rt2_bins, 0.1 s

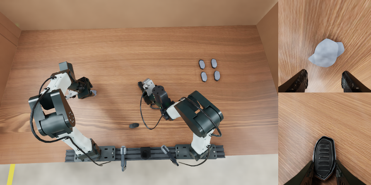R 344 -4 14, 67 52 -52, 61 -79 0, 30. L 333 292 34, 11 -31 -95, 96 29 2, 39. Camera 19 0 903, 32 3 -95, -2 -100 -4

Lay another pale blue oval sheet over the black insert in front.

0 128 128 128 128 128 128 187 128 128 128 128 129 127 151
